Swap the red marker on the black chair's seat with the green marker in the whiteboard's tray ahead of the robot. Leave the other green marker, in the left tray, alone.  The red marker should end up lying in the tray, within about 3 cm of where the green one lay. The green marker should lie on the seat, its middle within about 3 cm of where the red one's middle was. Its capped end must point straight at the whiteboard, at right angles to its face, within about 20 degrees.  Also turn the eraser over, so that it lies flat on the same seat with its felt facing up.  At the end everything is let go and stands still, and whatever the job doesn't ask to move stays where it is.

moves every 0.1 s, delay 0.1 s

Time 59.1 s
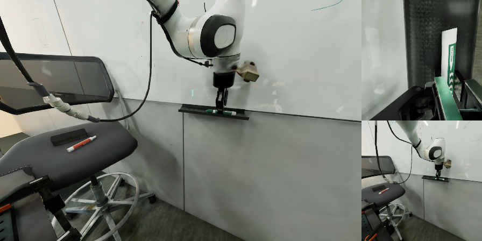C523 R543542372511596525460528413018e452433286

R499499500500500500483
R499499500500500500483
R499499500500500500483
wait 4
R498485496
R497471494
R492463491499501500490
R486460488499503501490
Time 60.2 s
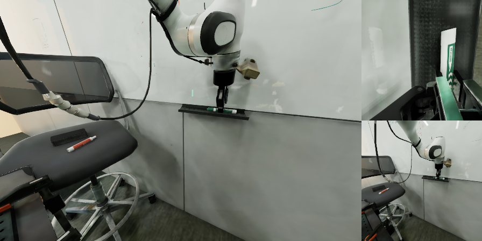C523 R543539372512596526461529413017e451432285

R474470487498506503490
R464482488498510504490
R454496490498513505490
R448504492498515505490
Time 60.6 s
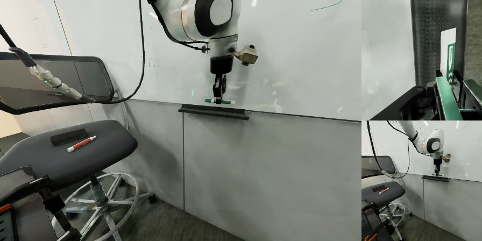C523 R538530371513596526456529415017e445425282

R448508492498516504490
R450509492498517503490
R451508491498517503490
R452506491499518503490
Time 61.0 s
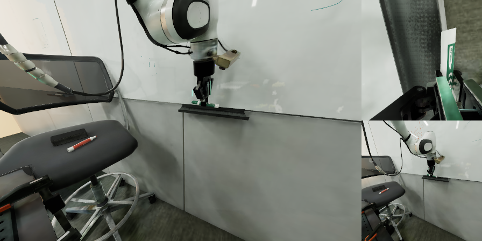C523 R523533371512597523443525422017e439420282

R453505491499518503490
R453505492499518502490
R454505492499517502490
R454505493499517502490
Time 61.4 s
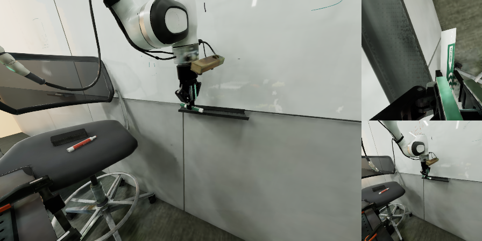C523 R508536371512597520431522431017e432416282

R454505493499517502490
R455505494499518502490
R455504494500518502490
R456504495500518502490
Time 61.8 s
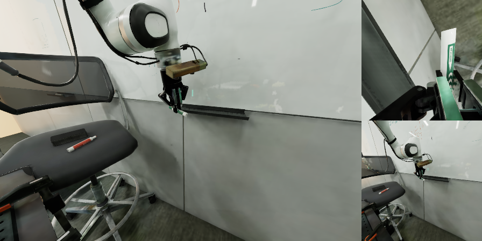C523 R494539371512598517420519443017e426413281

R456504495500518503490
R457505495500518503490
R457505496500517502490
R457505496499517502490
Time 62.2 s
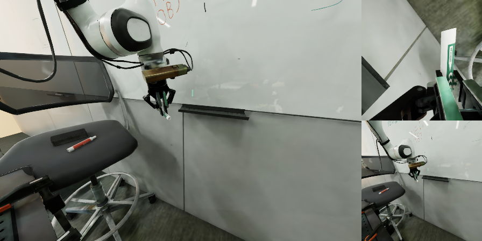C523 R479542370511598515411516456017e422411280

R457505497499517502490
R457504497500518502490
R458504498500518502490
R458504497500518502490
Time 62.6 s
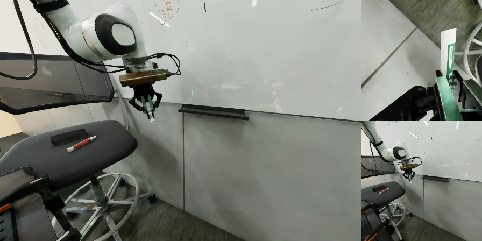C523 R465546370510599512405513471017e417410280

R459504498500517502490
R459504498500517502490
R459505499500517502490
R459505499500518502490
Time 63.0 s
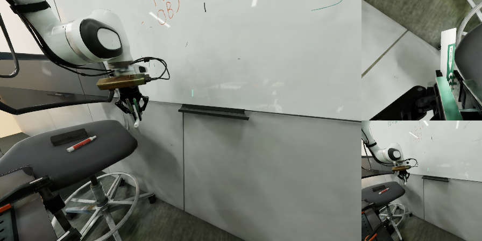C523 R451548370508599510402510486017e414409280

R458505500500518502490
R458505500500518502490
R457505500500517502490
R457505501500517502490
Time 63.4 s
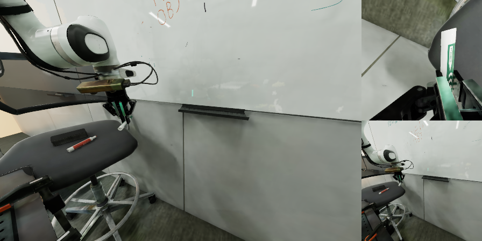C523 R437551369507599508400507502017e410409281

R457505501500517502490
R457505501500517502490
R457506502500517502490
R457507502500518503490
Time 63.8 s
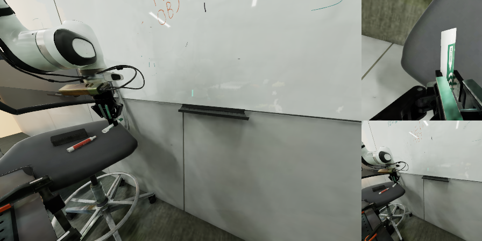C523 R423554369505600506402504517017e407409282

R458509503500517503490
R459512503500517503490
R464518504499515503490
R468524505499514502490
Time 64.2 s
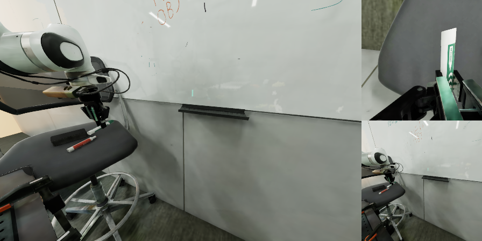C523 R410556369504600506405502532017e404409283

R480531506499510502490
R490534506500507501490
R498534507500505501490
R502525508499503500490
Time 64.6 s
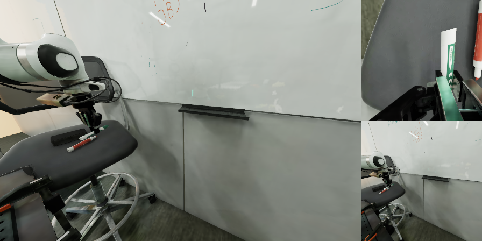C523 R402563368502600505408500539017e403411288

R504521508
R504517510
R504515511
R504515511
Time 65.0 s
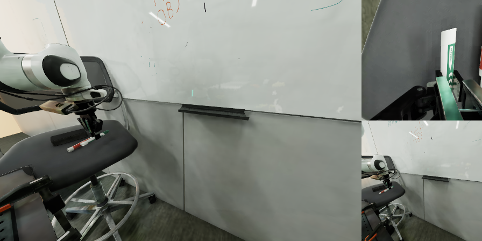C523 R402568367502600505408500540017e403414292

R504515511
R503515511
R503515511
R503514511
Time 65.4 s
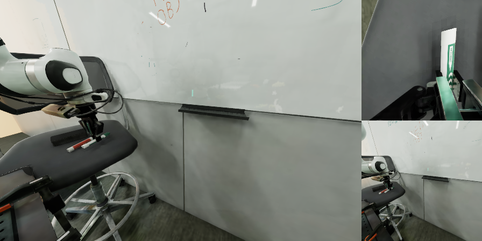C523 R402571367501600505408499540017e403416295

R504511510
R504508510
R504505510
R504504510
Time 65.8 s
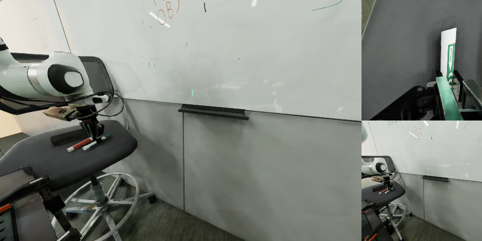C523 R402574367501600505408499540017e403417297

R504504510
R503504508
R502504505
R501503502
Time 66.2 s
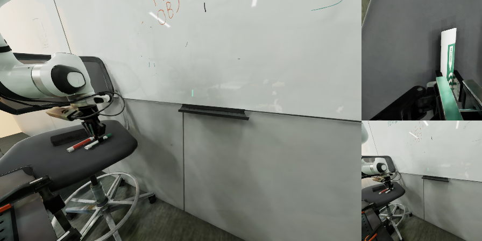C523 R403574370502600505409500541017e403418298

hold
hold
R500499498
R500499498
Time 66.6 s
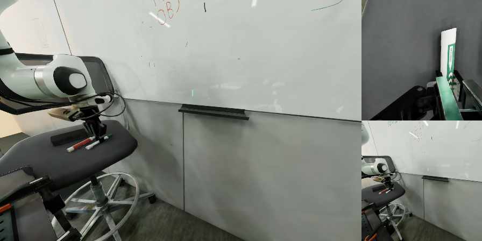C523 R403575370502600505409500541017e403419299

R500499498
R500499498
R500499498
R500499498
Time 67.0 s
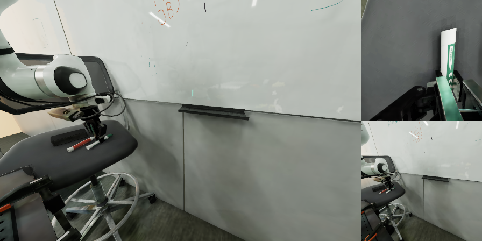C523 R403575370503600505409500541017e403419299

R500499498
R500499498
R500499498500500500531
R500499498500500500532
R500499498500500500531
R500499499501500500521
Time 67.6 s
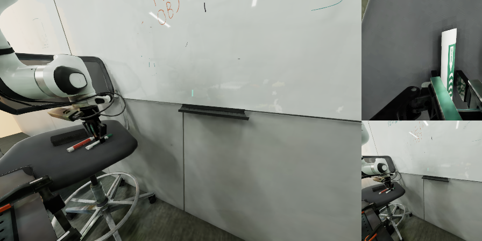C523 R403575370503600504409501541032e403419299

R500498500501500500511
hold
hold
hold
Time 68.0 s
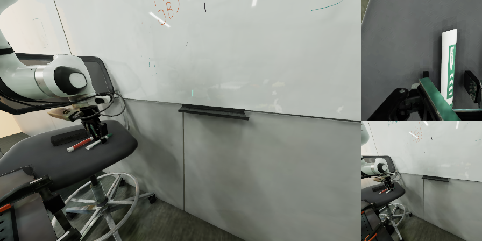C523 R403575370503600504409501541048e403419299

hold
hold
hold
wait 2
R499488500
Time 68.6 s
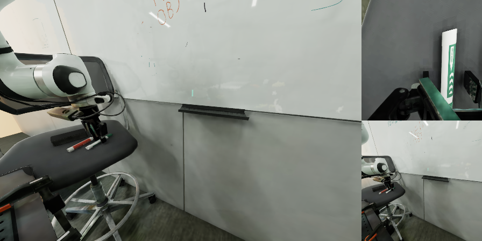C523 R403574370503600505409501541048e403418298

R499476500
R494469499
R489466495499499500500
R477474491498498501500
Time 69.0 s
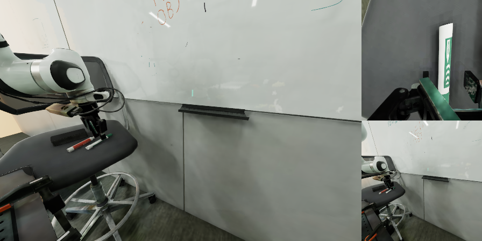C523 R403569371503600507409500541048e402416295

R468483488497497501500
R461493486496496501500
R459500486496496501500
R465508489496497501500
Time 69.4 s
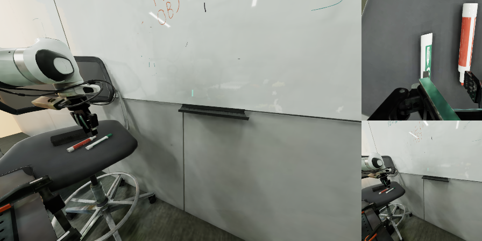C523 R394564369502600507407500538048e400412290

R473515491497497500500
R485513495497499500500
R493519498
R498522502
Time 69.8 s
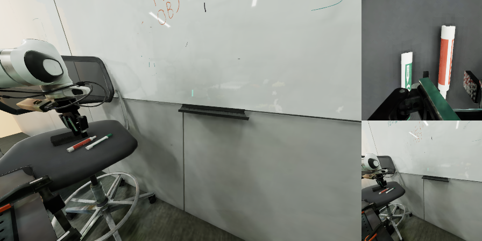C523 R386565366502600505406500535048e398413290

R499523504
R499523505
R499520507
R499519508
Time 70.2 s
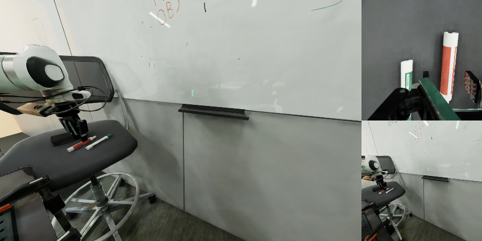C523 R386570364502600504406500535048e398414293

R499518509
R498518509
R498518509
R498515509
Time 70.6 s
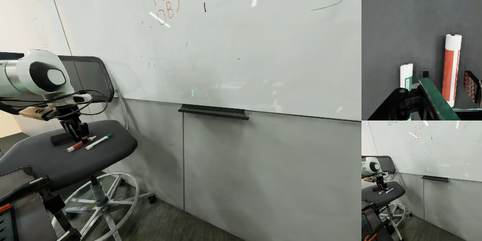C523 R386572364502600504406500535048e397416295

R499512509
R499510509
R499508509
R499508509
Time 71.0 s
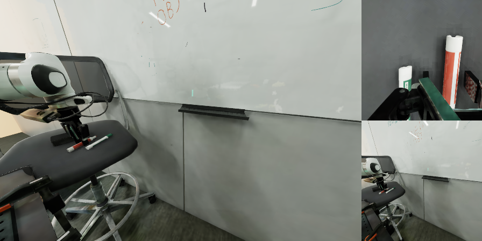C523 R386574364502600504406500535048e397417296

R499508508
R499507507
R499506505
R500504503
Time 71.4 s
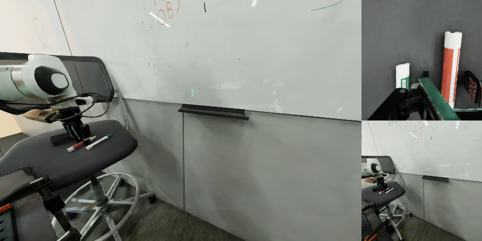C523 R386575366502600504406500535048e397418298

hold
hold
hold
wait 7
R500499498500499500460
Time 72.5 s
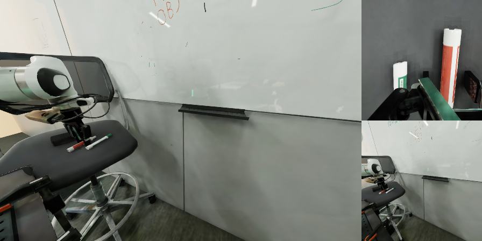C523 R386576367502600504406500535048e397419299

R500499498500499500460
R500500498500500500460
R499501497499500500466
R497502497499500500476
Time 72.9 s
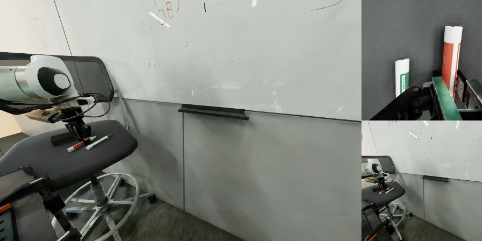C523 R387575367502600504406501535021e397419298

R497502496499499501482
R497502497499499501482
R497502497499500501482
R497502497
R498502497
